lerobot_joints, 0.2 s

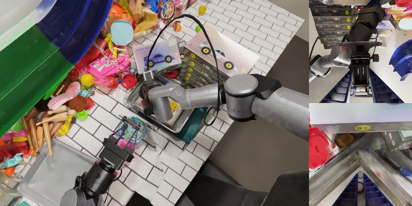R joints -63 -23 68 -49 -21 60 4, 563 -218 22, 57 -36 -74, -53 -85 0, 14. L joints -42 33 -39 -50 154 68 27, 439 8 212, 17 -99 0, 99 17 0, 36. Camera 310 38 771, 22 -26 -94, -76 -66 1
{"right_j1.pos": -63.2, "right_j2.pos": -23.0, "right_j3.pos": 68.4, "right_j4.pos": -49.1, "right_j5.pos": -21.4, "right_j6.pos": 60.4, "right_j7.pos": 4.4, "right_grip.pos": 13, "left_j1.pos": -41.8, "left_j2.pos": 33.0, "left_j3.pos": -38.7, "left_j4.pos": -49.8, "left_j5.pos": 153.6, "left_j6.pos": 67.8, "left_j7.pos": 27.5, "left_grip.pos": 35}

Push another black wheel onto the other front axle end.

{"right_j1.pos": -63.4, "right_j2.pos": -22.8, "right_j3.pos": 68.2, "right_j4.pos": -48.4, "right_j5.pos": -22.0, "right_j6.pos": 60.2, "right_j7.pos": 3.7, "right_grip.pos": 0, "left_j1.pos": -41.8, "left_j2.pos": 33.0, "left_j3.pos": -38.7, "left_j4.pos": -49.8, "left_j5.pos": 153.6, "left_j6.pos": 67.8, "left_j7.pos": 27.5, "left_grip.pos": 0}
